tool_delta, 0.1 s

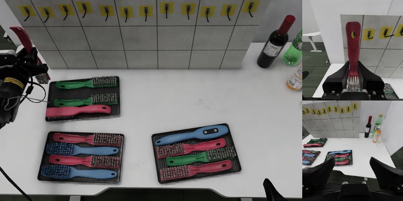R 285 595 99, -13 48 87, 99 10 10, 99. L -386 616 488, 2 20 98, 100 -1 -2, 22. Camera 853, -3 89 46, 100 3 0

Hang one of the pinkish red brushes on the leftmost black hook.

L511499508500504502478
